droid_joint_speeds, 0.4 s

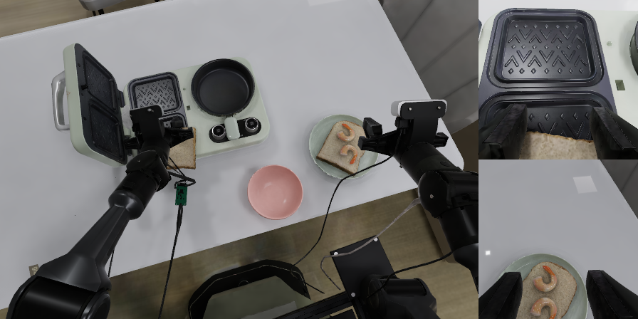R joints -13 63 -42 6 21 -6, 322 -361 197, 76 -16 -63, -20 -98 0, 49. L joints -27 116 -76 63 18 -80, 491 94 80, 74 -8 -67, -8 -100 3, 49. Camera 146 -15 763, 30 -7 -95, -25 -97 -1

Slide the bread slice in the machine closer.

[0.00, 0.00, 0.00, 0.00, 0.00, 0.00, 0.40, -0.02, -0.12, 0.00, -0.23, 0.06, 0.24, 0.41]
